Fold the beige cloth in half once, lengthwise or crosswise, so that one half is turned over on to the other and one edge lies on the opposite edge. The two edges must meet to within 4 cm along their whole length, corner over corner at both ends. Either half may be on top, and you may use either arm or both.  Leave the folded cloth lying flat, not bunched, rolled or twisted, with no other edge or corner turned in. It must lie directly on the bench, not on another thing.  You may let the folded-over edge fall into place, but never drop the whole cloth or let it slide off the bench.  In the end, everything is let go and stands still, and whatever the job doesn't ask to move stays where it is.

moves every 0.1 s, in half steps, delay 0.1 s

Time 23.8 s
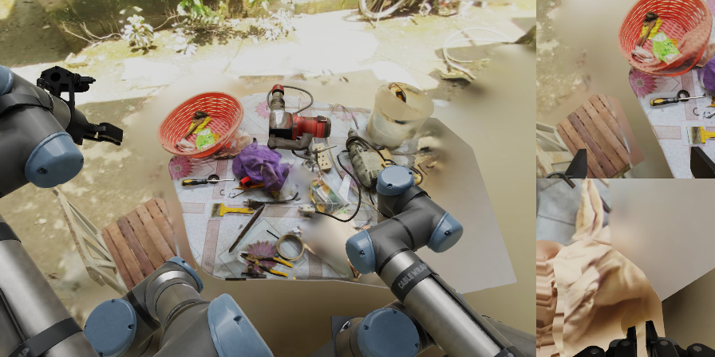C555 R589715328530594483579465450011 L401644371503589545600499497087

R480380555481442453490
R474380551482446457490
R470378548483450459490
R461380538486464464490
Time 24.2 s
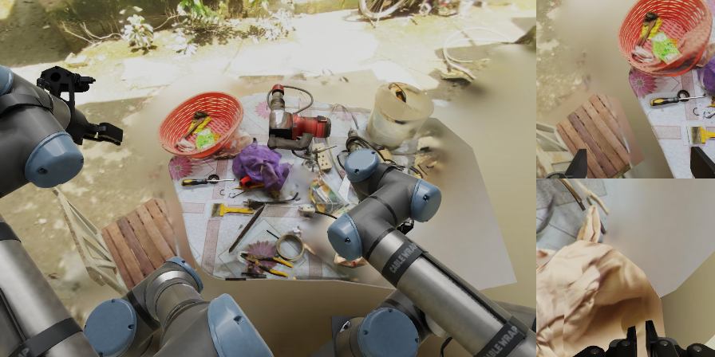C555 R587702334549586484580449469011 L401644371503589545600499497087

R455380531488476470490
R444384522491488475490
R436388515494494479490
R423400513495498481490
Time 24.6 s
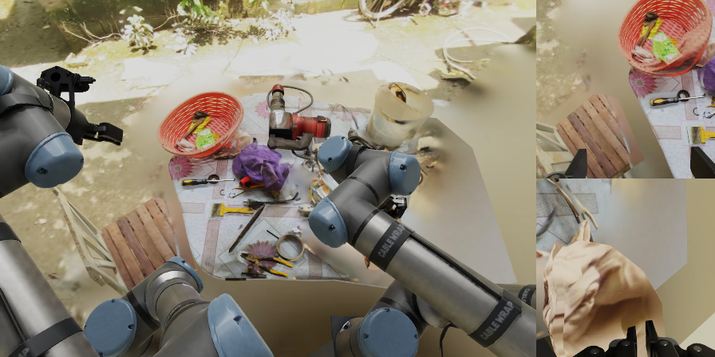C555 R581686339563576487575435484011 L401644371503589545600499497087

R412410512496498485490
R408430513497500488490
R409446515498500492490
R421464513
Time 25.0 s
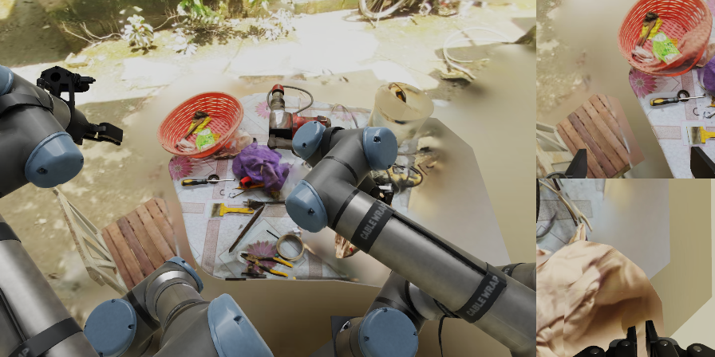C555 R572675340568572487570430486011 L401644371503589545600499497087

R435476512
R455486508
R472494504
R484498502
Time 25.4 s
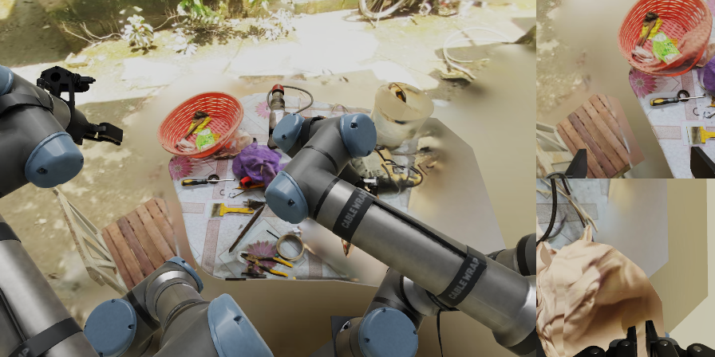C555 R564671342570571487569429486011 L401644371503589545600499497087

R492500500
hold
hold
hold
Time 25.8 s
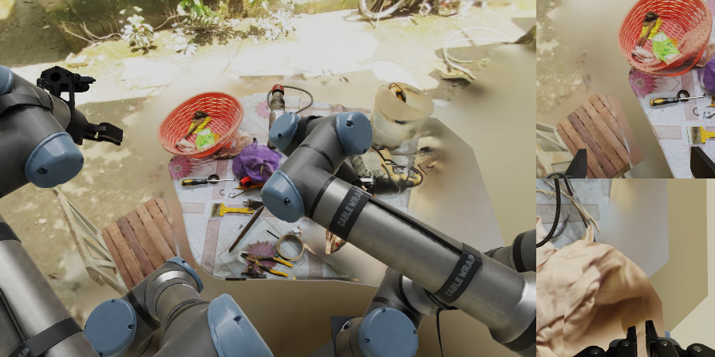C555 R562671342570571487569429486011 L401644371503589545600499497087

hold
hold
hold
hold
